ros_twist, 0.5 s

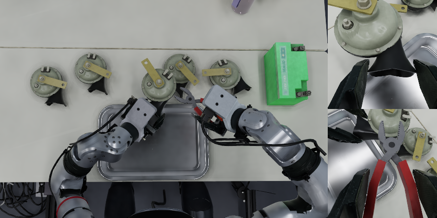R 285 -104 173, 39 58 -72, 83 -56 -1, 51. L 297 16 106, 60 -52 -60, -66 -75 -1, 54. Camera 150 0 915, 18 -1 -98, -2 -100 1

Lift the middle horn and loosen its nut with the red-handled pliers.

right_twist: {linear: {x: 0.008, y: 0.026, z: 0.002}, angular: {x: 0.00, y: 0.00, z: 0.00}}
right_gripper: {position: 0.048}
left_twist: {linear: {x: -0.026, y: -0.015, z: -0.002}, angular: {x: 0.00, y: -0.01, z: -0.08}}
left_gripper: {position: 0.013}
